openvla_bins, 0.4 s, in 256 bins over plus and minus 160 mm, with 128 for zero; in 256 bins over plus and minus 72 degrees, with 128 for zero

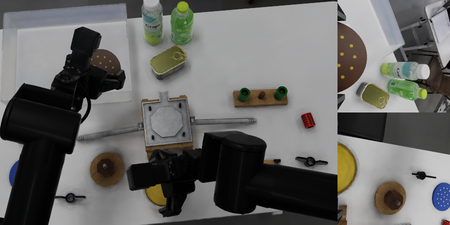R -30 174 929, -46 39 80, -22 -92 32, 106. L -158 -113 954, 24 -42 88, 92 38 -7, 99. Camera 1034, 0 -33 -94

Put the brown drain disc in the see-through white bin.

128 128 128 128 128 128 255 78 108 164 137 122 94 201
